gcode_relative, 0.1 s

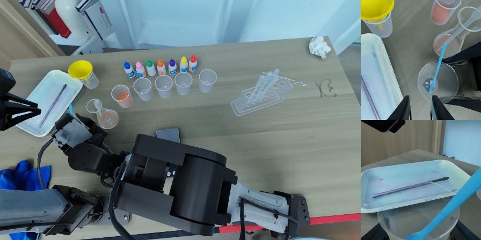R 222 307 52, 66 73 -14, 74 -67 1, 54. L 235 359 134, 36 -54 -76, -72 -68 13, 20. Camera 55 -6 553, 34 1 -94, 0 -100 -1

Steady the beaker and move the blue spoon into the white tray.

T1 G91 G1 X0.0 Y0.0 Z0.0 A0.0 B0.0 C0.0 S48.2
T2 G91 G1 X-1.8 Y-3.0 Z-3.8 A-0.8 B0.5 C0.2 S27.5
